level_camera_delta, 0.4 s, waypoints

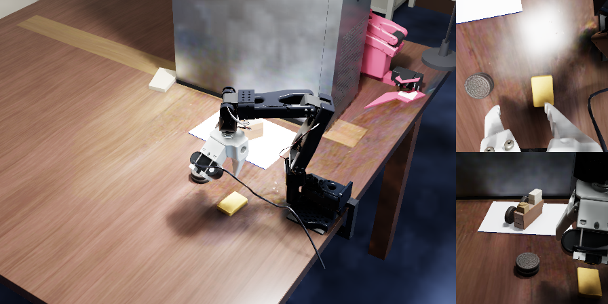R 5 753 916, 6 100 7, 68 1 -73, 48. Camera 833, 0 62 79, 100 0 0

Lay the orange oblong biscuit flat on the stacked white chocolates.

R508513480500492500502
